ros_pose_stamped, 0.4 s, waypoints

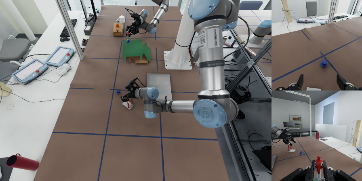R 492 -68 249, 50 84 -21, 86 -51 0, 24. L 493 497 105, 65 -41 -64, -53 -85 0, 88. Camera 378 1109 1013, 2 -58 -82, -100 -4 -1
right_pose: {position: {x: 0.4924, y: -0.0684, z: 0.2490}, orientation: {x: -0.675, y: -0.386, z: -0.545, w: 0.312}}
right_gripper: {position: 0.0239}
left_pose: {position: {x: 0.4927, y: 0.4965, z: 0.1049}, orientation: {x: 0.872, y: -0.249, z: 0.406, w: 0.118}}
left_gripper: {position: 0.0878}

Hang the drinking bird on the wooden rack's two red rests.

right_gripper: {position: 0.0000}
left_pose: {position: {x: 0.4188, y: 0.5742, z: 0.1229}, orientation: {x: 0.849, y: -0.291, z: 0.416, w: 0.143}}
left_gripper: {position: 0.0877}
